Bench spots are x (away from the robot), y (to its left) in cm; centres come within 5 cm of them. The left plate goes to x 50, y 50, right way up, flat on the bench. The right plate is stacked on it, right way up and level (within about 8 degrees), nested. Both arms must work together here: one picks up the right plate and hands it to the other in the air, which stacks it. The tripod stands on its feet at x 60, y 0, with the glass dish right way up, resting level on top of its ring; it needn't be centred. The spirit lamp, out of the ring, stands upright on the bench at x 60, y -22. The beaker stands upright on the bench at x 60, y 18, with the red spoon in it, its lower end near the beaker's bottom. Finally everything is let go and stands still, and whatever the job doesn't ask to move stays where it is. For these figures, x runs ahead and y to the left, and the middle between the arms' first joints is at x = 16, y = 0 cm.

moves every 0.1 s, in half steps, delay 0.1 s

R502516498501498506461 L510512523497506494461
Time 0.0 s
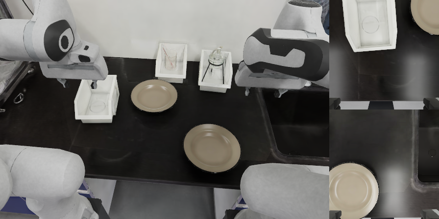C548 R580628380500600499600500493079e573544265 L431629390501600496600499492079e420544277

R502532496499498512461 L520524546495512490462
R503552494500496520477 L538544585492520481478
R503570492501494528500 L551562616486528475500
R503588490501492534510 L559580639481532470509
R501598488502490538500 L561594653479536470500
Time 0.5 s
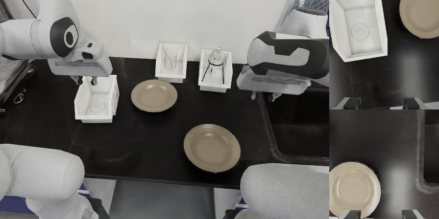C548 R581634379492600499600508494040e575543267 L435632398509599495598490483039e419541288

R499606488502490542500 L561604659479536470500
R499610488500490542500 L559610661481538470500
R501610488500490542500 L559610661481538470500
R501610490500488542500 L559610659483538469500
R503612490502488540500 L561608657481540470500
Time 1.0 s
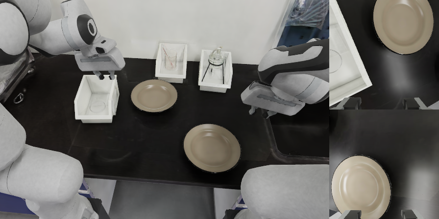C548 R582651376466594498594534499040e581540278 L446647423526595482588469464039e424540327

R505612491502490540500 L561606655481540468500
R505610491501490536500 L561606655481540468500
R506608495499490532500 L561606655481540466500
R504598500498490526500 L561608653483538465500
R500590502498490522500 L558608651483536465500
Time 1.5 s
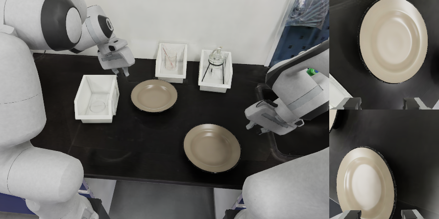C548 R582669373443582497582557504040e585538300 L457664447536587465571451450039e431557361

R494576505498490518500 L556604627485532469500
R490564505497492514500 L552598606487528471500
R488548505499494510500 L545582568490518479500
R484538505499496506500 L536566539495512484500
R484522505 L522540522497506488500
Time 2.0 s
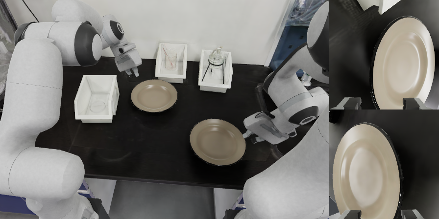C548 R581681373436577495577564506040e581541321 L466680464541578453554438444039e431583382

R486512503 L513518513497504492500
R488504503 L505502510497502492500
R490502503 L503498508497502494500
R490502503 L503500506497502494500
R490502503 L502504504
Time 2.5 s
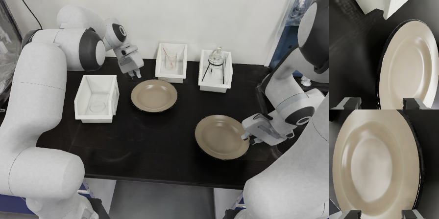C548 R581683373436577494576564506040e580542325 L468683465541577451552436443039e432589384

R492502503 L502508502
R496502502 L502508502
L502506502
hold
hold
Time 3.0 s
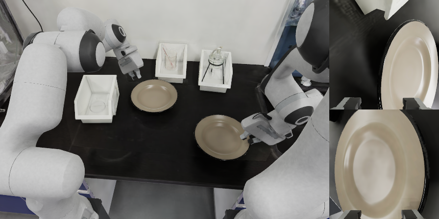C548 R580683373435576494575565507040e579542325 L468684466543575450550434443039e431591385

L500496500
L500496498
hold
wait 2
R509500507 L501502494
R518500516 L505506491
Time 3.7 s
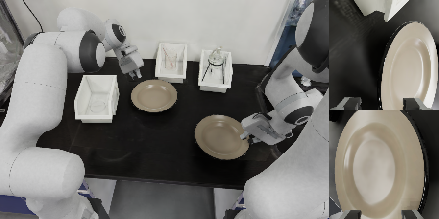C548 R580683374435576494575565507040e579542326 L468684466543575450550434443039e431592385

R531500533 L509512489
R545500546 L511516487
R555498553 L513520485
R561498554 L515524485
R557498547 L517528484
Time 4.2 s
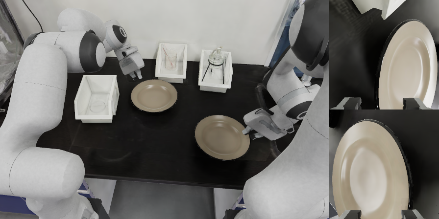C548 R584683380435576495575565507040e579544330 L469685465543574449549433444039e431592385

R552498539 L517530486
R538500523 L517530486
R527498510 L517530486
R508508499 L515528487
R495516492 L513526487
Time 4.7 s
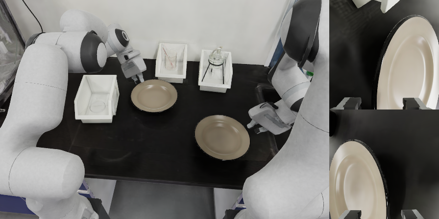C548 R590684387435576495575565507040e579547336 L472689463543574449549433444039e432592385

R481526492 L511524489
R471536493 L511522491
R469540495 L509520491
R473540494 L509518493
R482534496 L507518493
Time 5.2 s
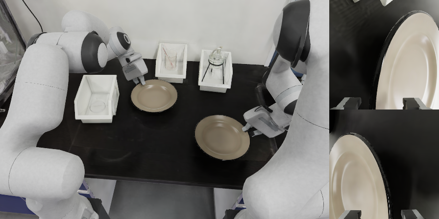C548 R585689386433574493574567507040e577549340 L473691461543574449549433444039e433592385

R490526497 L507516493
R498514498 L506514495
R502506500501500494500 L506512495
R506500501503500494460 L504512498504498502461
R506498503503502494460 L504510498504498502461
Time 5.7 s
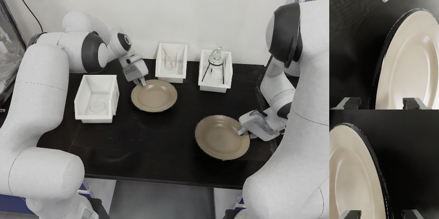C548 R582693385433574492574567507032e576552344 L474692460543574449549433444032e433592385

R506498503503502494476 L504510498504498502476
R506500501501502494486 L502510496504500504487
R508500501501502494486 L502510496504500504487
R506500501501502494486 L502510496504500504487
R502490500500502502490 L503500494496500498490
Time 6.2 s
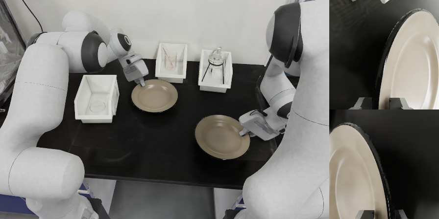C548 R582692385433574493574567508014e576552344 L474692460544574450549433444013e433591385

R498482496497502512490 L505490491489500493490
R492464497496502524490 L509470487481500486490
R487444495495502537490 L511452485472500479490
R488420497494502545490 L507428491469500475490
R490400499494500547489 L500412502467500473490
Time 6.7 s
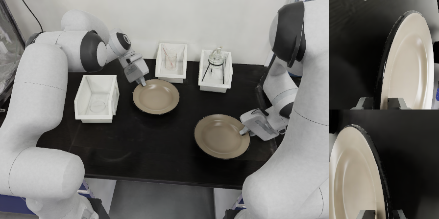C548 R581690385428569494569573506011e578551343 L476688457548568445544426449009e432591385

R500384500496498541491 L495400511472500477492
R506372497495496537493 L488392519474498480495
R510374495495496531494 L488394519476498482495
R505376493495496529494 L490398517478500484495
R501402490494496523494 L491426515485500487495
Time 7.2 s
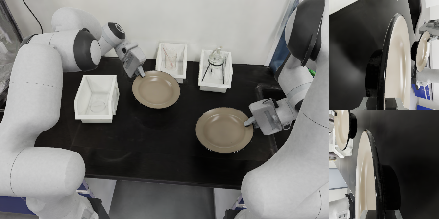C548 R581675387416554494554584505006e582548337 L476673457556554437535416459005e428592386

R499428488496496516494 L493450511487500491495
R497450486495496513494 L495470507489500495495
R497460484495494513494 L494478505489502495495
R496464482493494513494 L494478505491502495495
R496466482493494513494 L494476505491502495495
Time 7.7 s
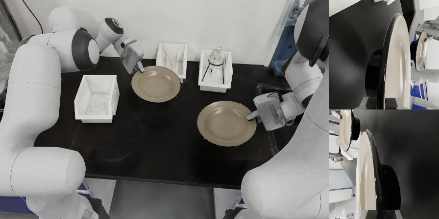C548 R582669387415552495551586505006e584546333 L476668458557550435533414462005e427593386

R497468486495496511494 L493476507494500497495
R497472492497498508494 L493478507
R498480496499498506494 L497484506
R498490498 L500492504
L504498500
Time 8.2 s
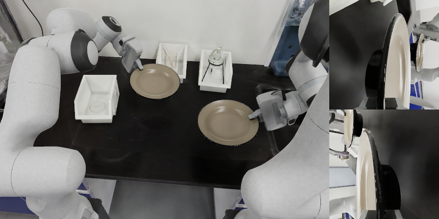C548 R581665385412547492547588504006e584545331 L475665459558547434531412465005e425595387

R498504500 L506502497
R498506500 L504504496
R498506502 L502502498
R498506502
R498506502
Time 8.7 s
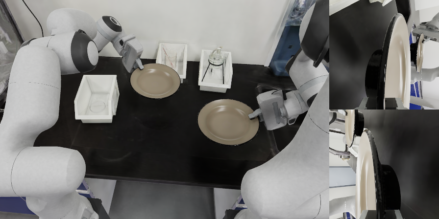C548 R581664385412547491547588504006e584545331 L475665459558547433531412465005e425595387

R498506502
R498506502
R498506502
R498504502
R500504502
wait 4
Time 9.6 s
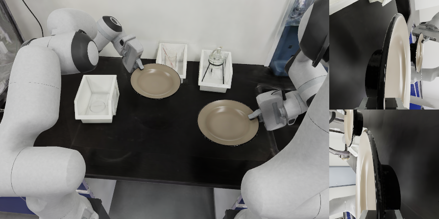C548 R581665385412547491547588504006e584545331 L475665459558547433531412465005e425595387

hold
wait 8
R482498504 L491478489500494500495
R466498505 L480454480500490500495
R441498510 L464416463500482502495
R425496511500502502494 L451386450500476502495
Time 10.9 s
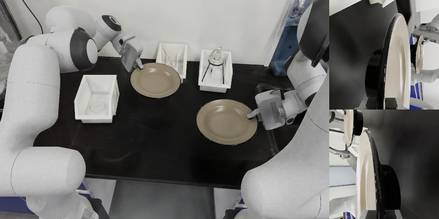C548 R579665386412546490546589505006e583545331 L475663459559548435533412465005e425590385

R409496513 L434376436500470502495
R399494512500504500494 L420378423500468502495
R395492512 L405408409500466504495
R392488510500506500494 L394436400500464504495
R394486510 L383468392500464502495
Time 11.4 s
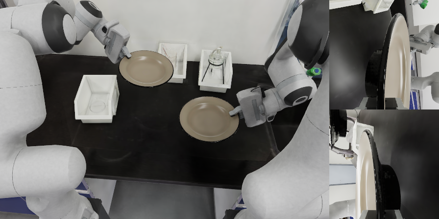C548 R562665390411544489543590506006e579545332 L461643451569549447540413471005e419567371

R396484510498506500494 L377488389502466500495
R398484510498506500494 L375498389502466500495
R400486509498506500494 L375500393504468500495
R400488509498506498494 L378496397504468502495
R400488509498506498494 L380492401506468501495
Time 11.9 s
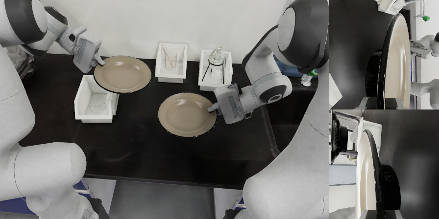C548 R541664393409541489540591507006e574545332 L436641433578551463547414482005e413551353

R401488511498506498494 L380490403506468501495
R401488513 L379492405506470501495
R401486517500506498494 L377492407506470503495
R402488521500506500494 L375494409507472505495
R402490523 L373496410505472506495
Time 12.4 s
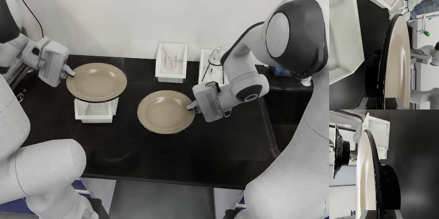C548 R521663395408539490538592507006e568545331 L412641415584551482551414493005e410544338

R402494525498504500494 L373496410505474506495
R402498527 L371496410503474506495
R400502529 L369496412503474508495
R406504529496504498494 L372508420503476508495
R410506527 L373520428503476506495
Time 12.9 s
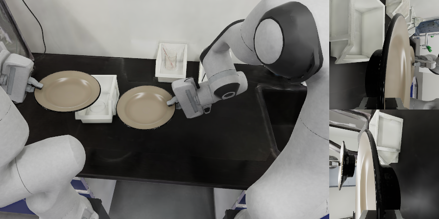C548 R502660398407536490536593508006e563546332 L387641398585553501553415503005e407541328

R424506525496504498494 L380550445503476506495
R436506524498506498494 L384576459501476506495
R462506522498506496494 L385604473501476506495
R482506518498506496494 L386624485500476504495
R495506515496506496494 L395632494500478502495
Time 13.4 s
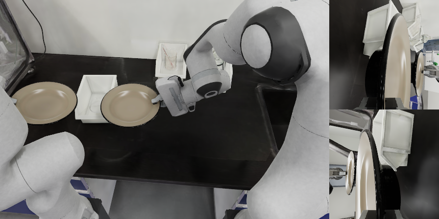C548 R489660400407535489534594508006e558548335 L366650387580556520555417513005e401543327

R501504512496506496494 L402634501500482500495
R503504512496506496494 L422626507500490500495
R503502510498506496494 L441620514500494500495
R503502510498504496494 L466608519
R501502506 L482596522
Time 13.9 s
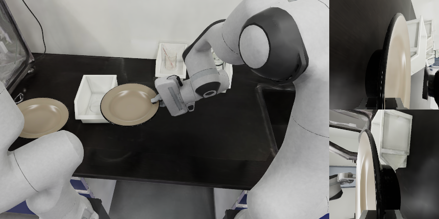C548 R489660401407536490535593507006e558548335 L354671384576557531553418522005e389551339

L488580523500508502495
L488566521499508506495
L482558518497508514495
L477552516496506520495
L477548514494508525495
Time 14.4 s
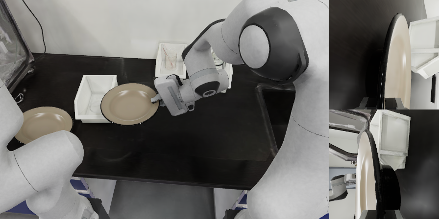C548 R488661402407537491536593506006e558549335 L354684385573561530556421524005e385556345

L477552512491508529495
L479554510491506529514
L483550508490506527505
L488542505492506521500
L495528507495506513500
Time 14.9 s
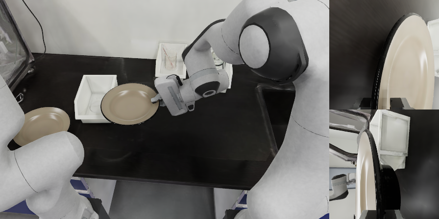C548 R488661402407537491536593506006e558549336 L351689385564572527567431527013e386557347

L497520508499506506525
L497516508498506504524
L497514510498506502514
L495512511498506502500
L495512511500506502500
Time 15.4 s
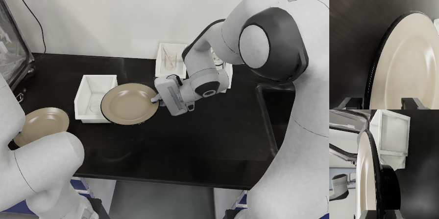C548 R488661402407536491536593506006e558549336 L351691385562574525569433528037e387557347

L495512509
L495512507
L494510503
L494506501
L496502500
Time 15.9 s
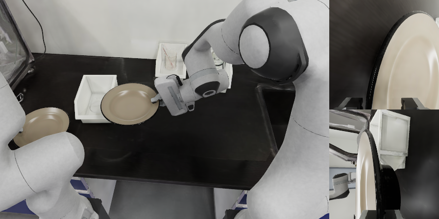C548 R488661402407536491536593506006e558549336 L351692386561575524570434527036e387558349

hold
L500496498
L502496498
L502496498
L502496498
L502496498
L502496498
L502496498
L502496498
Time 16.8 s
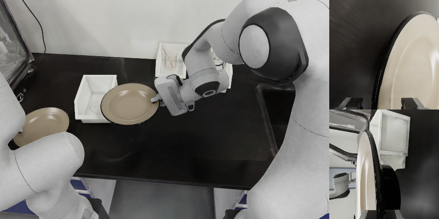C548 R488661402407536491536593506006e558549336 L350693386561575524570434526036e386558349

L502496498
L502496500
L502496500
L502496500
L489486495
L477476490
L470458483
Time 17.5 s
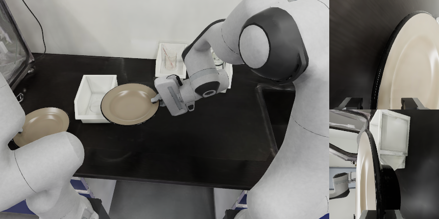C548 R488661402407537491536593506006e558549336 L350692386562575524570434526036e386558349

L468442475500500498500
L491424467499500494500
L514412460501500490500
L552402457501500486500
L584396452502500484500
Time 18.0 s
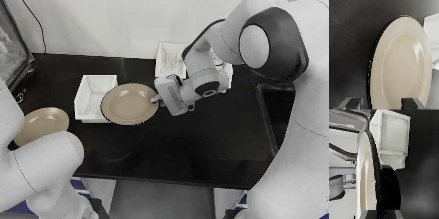C548 R488661402407537491536593506006e558549336 L347682381565572523569431523036e388553342

L613400459502500482500
L628406468504500482500
L642424489504500482500
L651440504504502482500
L659456521502502482500
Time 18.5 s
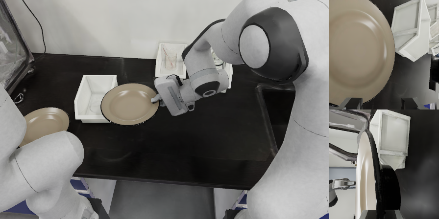C548 R488661402407537491536593506006e558549336 L365666375575562524560422518036e398544328

L664466535502502482500
L665472543502500480500
L663474545504500480500
L661474543504500480500
L659472543504500480500
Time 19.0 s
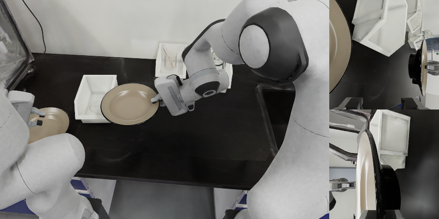C548 R488661402407537491536593506006e558549336 L393660381583552521550414512036e408540321

L655474542502500480500
L652474540502500482500
L640482535500498484500
L628488532501498486500
L599498523499496490500
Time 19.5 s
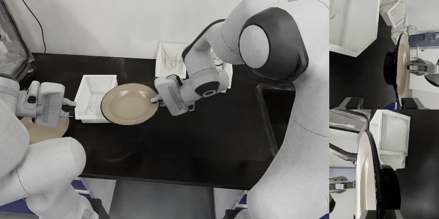C548 R488661402407537491536593506006e558549336 L421655389590540520539408507036e414539318

L576508519498494496500
L543510512498494500500
L523510506498494502500
L510508503498494502500
L504508504498492502500
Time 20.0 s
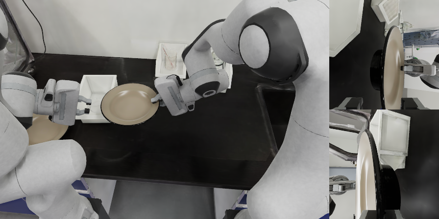C548 R488661402407537491536593506006e558549336 L432655391591536519536407506036e416538319

L504508504498492502500
L504506504498492502500
L506504501
L504502502
hold
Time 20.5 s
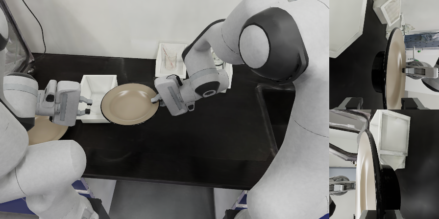C548 R488661402407537491536593506006e558549336 L433656392590537521536407508036e416538319

hold
hold
hold
hold
hold
